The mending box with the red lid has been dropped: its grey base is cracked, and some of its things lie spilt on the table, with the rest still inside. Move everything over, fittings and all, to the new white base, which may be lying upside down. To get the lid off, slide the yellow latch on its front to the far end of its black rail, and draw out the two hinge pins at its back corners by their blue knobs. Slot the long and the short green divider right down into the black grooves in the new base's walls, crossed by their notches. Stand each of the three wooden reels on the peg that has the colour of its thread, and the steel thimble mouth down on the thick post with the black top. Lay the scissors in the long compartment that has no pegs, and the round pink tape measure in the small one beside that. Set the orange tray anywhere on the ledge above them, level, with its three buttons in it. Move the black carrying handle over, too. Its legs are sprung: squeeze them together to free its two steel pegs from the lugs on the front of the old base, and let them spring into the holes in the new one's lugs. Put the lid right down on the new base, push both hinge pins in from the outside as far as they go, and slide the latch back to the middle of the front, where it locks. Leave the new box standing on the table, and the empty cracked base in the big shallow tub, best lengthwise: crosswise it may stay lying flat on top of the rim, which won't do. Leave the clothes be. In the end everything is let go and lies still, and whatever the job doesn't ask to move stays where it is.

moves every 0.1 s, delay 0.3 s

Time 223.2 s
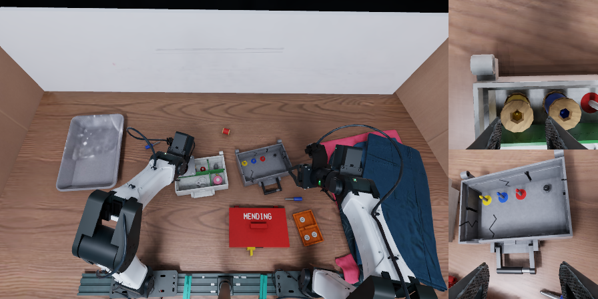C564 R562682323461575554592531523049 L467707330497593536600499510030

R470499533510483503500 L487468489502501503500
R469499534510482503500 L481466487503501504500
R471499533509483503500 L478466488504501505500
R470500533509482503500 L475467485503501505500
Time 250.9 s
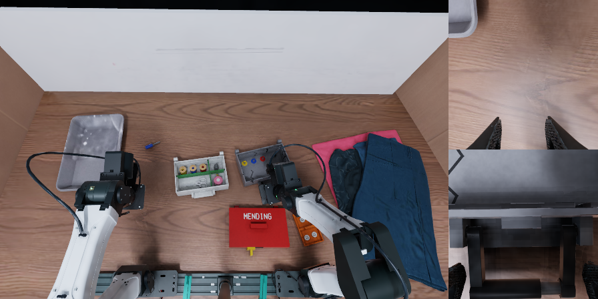C564 R549716316490590542597499525082 L432679295478594524597523502030

R499499501
R499499502
R500499502
R500498502
R499498502
R499498502
R499498502
R500498502500500500460
R500499501500500500460
R500500500500500500481
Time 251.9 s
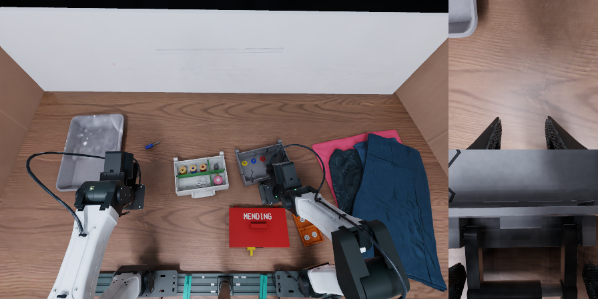C564 R549716316491590542597499524082 L432679295478594524597523502030

R500501498499500500488
R500501498499500500488
R500501499500500500488
R500494501501500501490
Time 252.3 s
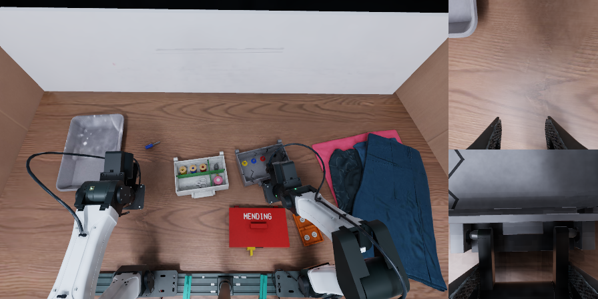C564 R549715317490590542597499525055 L432679295478594524597523502030

R500487503503500501490
R499481503504500501490
R498475505506500502490
R498472506506500502490
R498473504506500502490
R498474504505500502490
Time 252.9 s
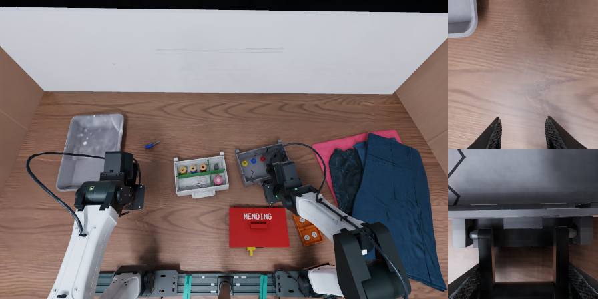C564 R549714317490590542597499525055 L432679295478594524597523502030

R498474503505500502490
R498473504506500502490
R498473504506500502490
R491474499503500501490
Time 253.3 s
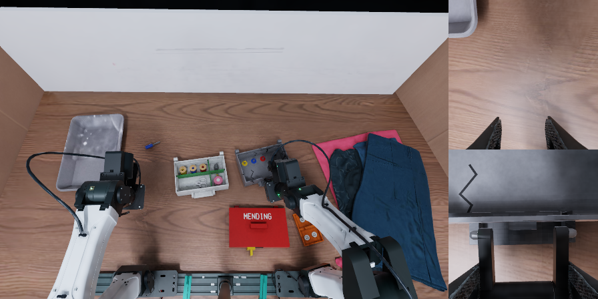C564 R549707317490588546597499524054 L432679295478594524597523502030

R484474495501501501490
R471478494501502502490
R462482495502503504490
R460486494502505504490
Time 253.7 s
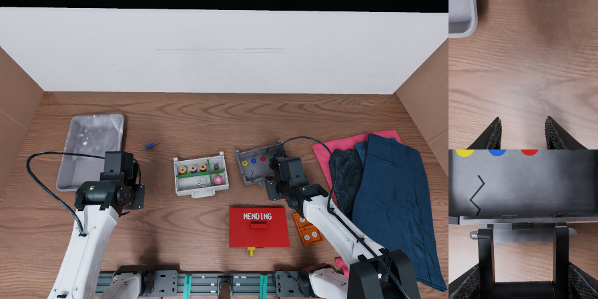C564 R548702317489588546597499525054 L432679295478594524597523502030

R460491493501507504490
R461496493500507503490
R461499492500507502490
R462500492500508502490
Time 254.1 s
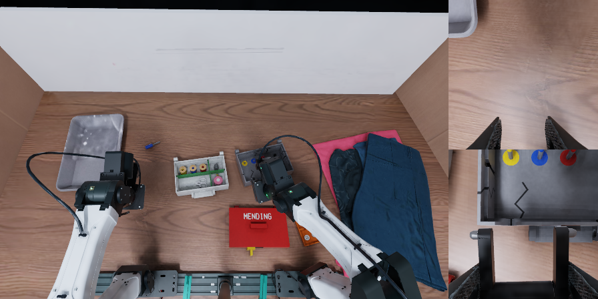C564 R535697314487587547596500527054 L432679295478594524597523502030

R461499493500508502490
R462498493500508503490
R461498493500507503490
R461498493500507503490
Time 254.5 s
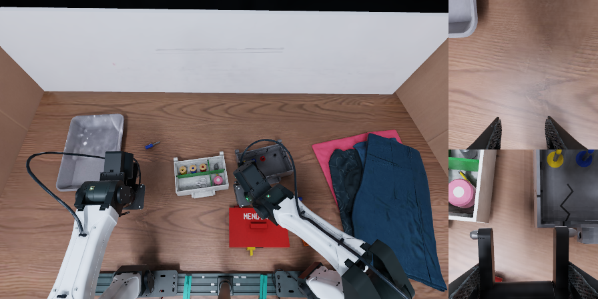C564 R520697311486588546597502525054 L432679295478594524597523502030

R460499493501507502490
R461500493501507502490
R462501493500507502490
R466502494500507503490
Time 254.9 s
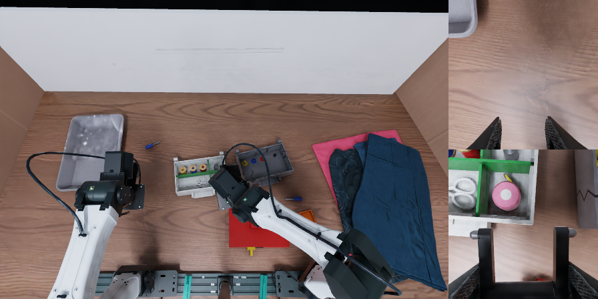C564 R506697309486588546597504522054 L432679295478594524597523502030

R475501495501506502490
R483507496501505501490
R488510498500504500490
R490513499500503499490
